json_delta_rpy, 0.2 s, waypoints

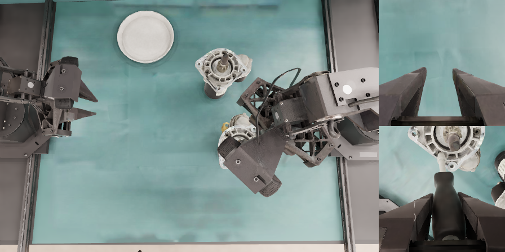R -70 -139 290, 1 -1 -100, 69 73 0, 22. L 2 220 172, 1 -57 -82, -100 1 -1, 24. Camera -164 13 799, 19 -2 -98, 1 -100 2

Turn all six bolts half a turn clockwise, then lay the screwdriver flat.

{"right": {"position": {"x": -0.2, "y": -1.0, "z": -3.0}, "rotation": {"roll": 0.0, "pitch": 0.0, "yaw": -22.8}, "grip": 0.00}, "left": {"rotation": {"roll": -0.1, "pitch": 0.0, "yaw": 0.1}}}
